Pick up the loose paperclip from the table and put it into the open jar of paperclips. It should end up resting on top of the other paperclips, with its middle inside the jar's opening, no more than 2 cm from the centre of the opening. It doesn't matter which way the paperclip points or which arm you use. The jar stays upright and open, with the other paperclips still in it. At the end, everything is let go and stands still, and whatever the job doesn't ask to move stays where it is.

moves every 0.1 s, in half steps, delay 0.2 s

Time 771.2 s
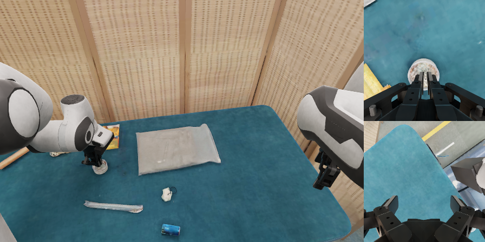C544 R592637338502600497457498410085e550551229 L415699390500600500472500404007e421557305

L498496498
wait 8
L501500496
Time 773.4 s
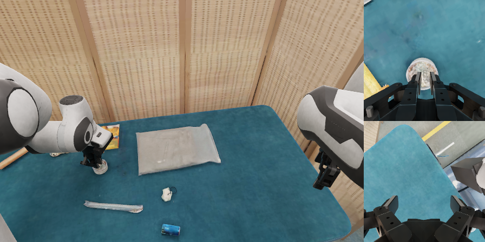C544 R592637338502600497457498410085e550551229 L415699389500600500471500404017e421557305

L500384500500500502517
L501414496498500502509
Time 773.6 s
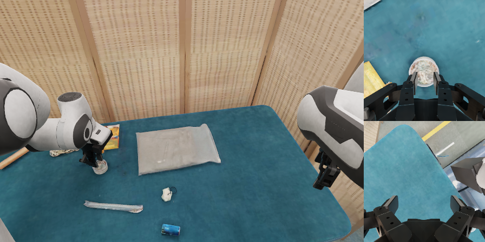C544 R592637338502600497457498410085e550551229 L415693391501600500472501404036e421554302

L502446492
L502474492
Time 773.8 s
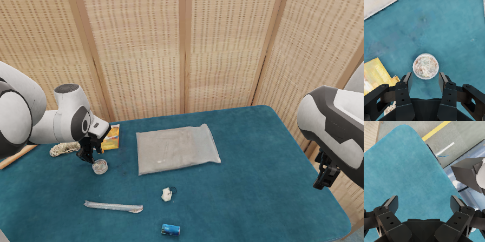C544 R592637338502600497457498410085e550551229 L415686391500600501472501404045e423552298

L502490492
L501494494
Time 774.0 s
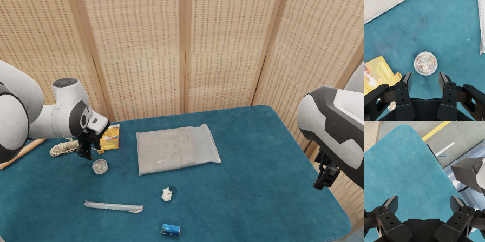C544 R592637338502600497457498410085e550551229 L415684391500600501472501404045e424551296

L501492494
L501492496
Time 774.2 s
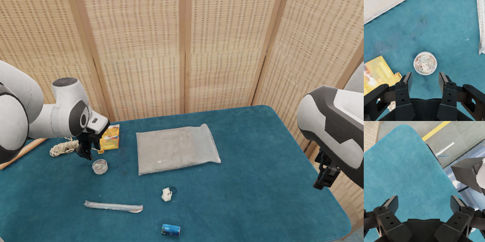C544 R592637338502600497457498410085e550551229 L415683391500600500472500404045e424551296

L500492498
L500490500
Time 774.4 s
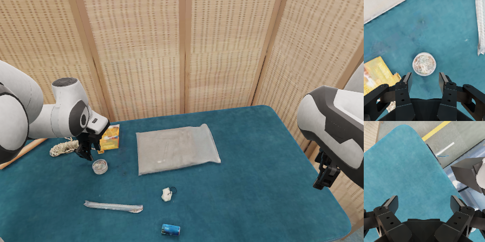C544 R592637338502600497457498410085e550551229 L415684390500600500472500404045e424551296

L500492502
L500494502
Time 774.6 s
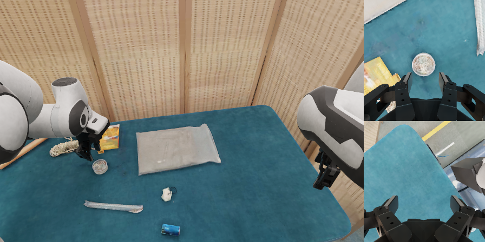C544 R592637338502600497457498410085e550551229 L415683390500600499472499404045e424551296

hold
hold
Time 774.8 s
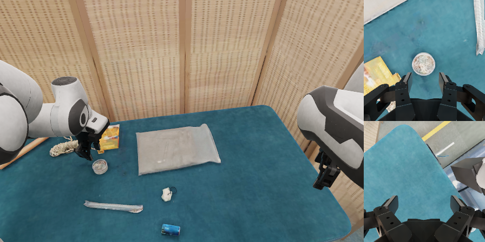C544 R592637338502600497457498410085e550551229 L415682390500600499472499404045e424551295

hold
hold
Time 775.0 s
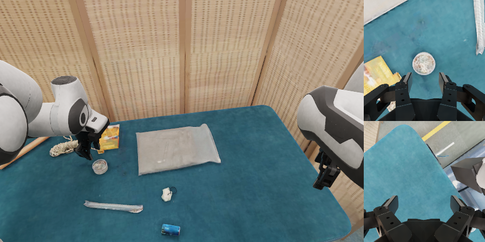C544 R592637338502600497457498410085e550551229 L415682390500600499472499404045e424551295

hold
hold
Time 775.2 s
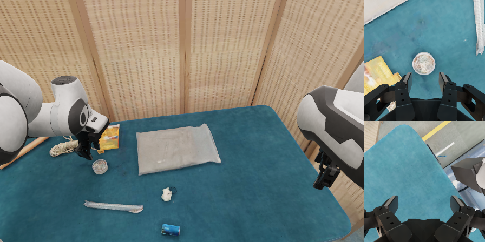C544 R592637338502600497457498410085e550551229 L415682390500600499472499404045e424551295

hold
hold
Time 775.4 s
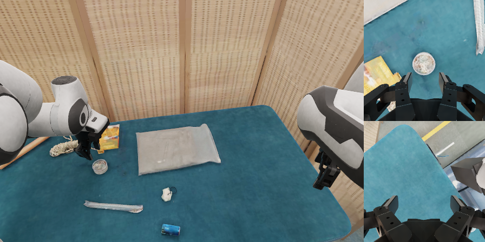C544 R592637338502600497457498410085e550551229 L415682390500600499472499404045e424551295

hold
hold
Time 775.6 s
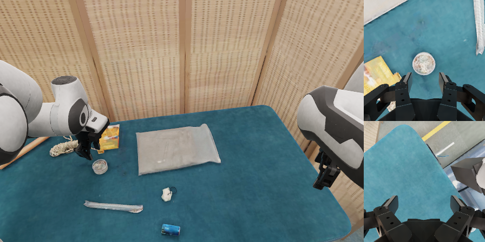C544 R592637338502600497457498410085e550551229 L415682390500600499472499404045e424551295

hold
hold
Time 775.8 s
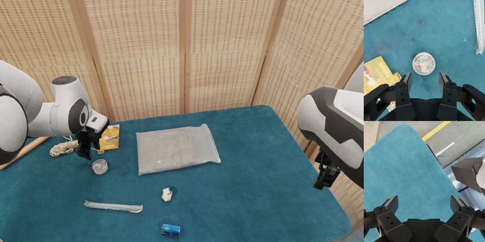C544 R592637338502600497457498410085e550551229 L415682390500600499472499404045e424551295

hold
hold
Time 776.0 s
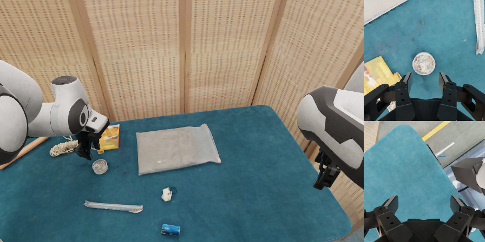C544 R592637338502600497457498410085e550551229 L415682390500600499472499404045e424551295

done
